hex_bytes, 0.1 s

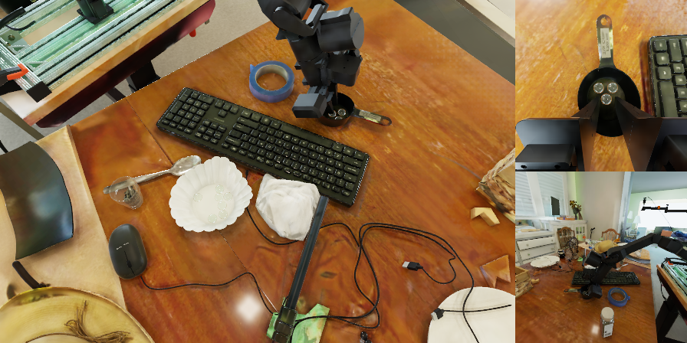R 156 589 458, 44 88 -20, -42 0 -91, 21. Camera 621, -1 89 45, 100 1 0

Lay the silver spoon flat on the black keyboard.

81E8007C7800800800C24
